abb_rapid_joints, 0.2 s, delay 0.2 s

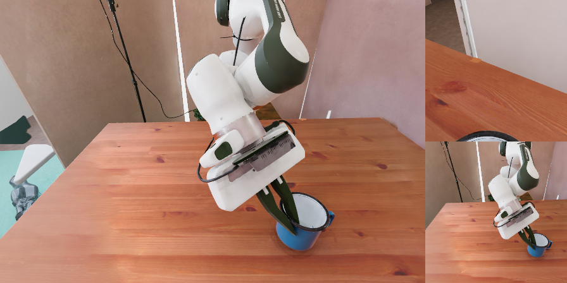R joints -8 30 -1 -91 57 141 -34, 800 -37 79, 53 44 -72, 54 -84 -12, 9. Camera 1008 -178 413, -83 0 -55, 3 100 -4
MoveAbsJ [-7.8,30.5,-1.1,-91.1,57.1,141.3,-33.6], vmax, fine, tool0;
g_MoveTo 9.3;

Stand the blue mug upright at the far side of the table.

MoveAbsJ [-8.1,30.3,-0.7,-91.1,57.3,141.4,-33.7], vmax, fine, tool0;
g_MoveTo 0.1;
